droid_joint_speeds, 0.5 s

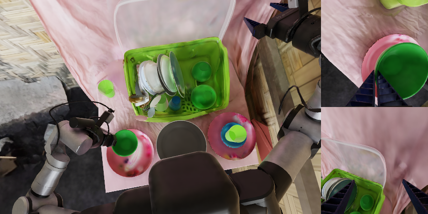R joints -51 -68 -24 -91 -74 88 -95, 526 -386 507, 86 29 -41, 32 -95 -1, 103. L joints -22 59 -14 -123 74 91 81, 296 202 108, 6 -34 -94, -61 -76 23, 6. Camera 150 17 1076, 24 -5 -97, -22 -98 0

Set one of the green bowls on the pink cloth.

[0.00, 0.00, 0.00, 0.00, 0.00, 0.00, 0.00, 0.00, -0.28, -0.03, -0.08, 0.47, -0.06, -0.08, -0.16, 1.00]
